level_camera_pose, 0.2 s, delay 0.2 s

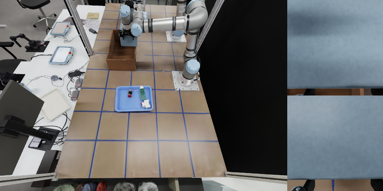R -113 735 1377, 1 95 -32, -100 1 -1, 88. L -112 736 1037, 0 95 32, 100 0 1, 88. Camera 999, 4 86 50, 100 -4 0
R472684594501595468400501499088 L472684509500595532600500501088

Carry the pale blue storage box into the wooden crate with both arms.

R465683586501594467400500499088 L465684503500595533600500501088
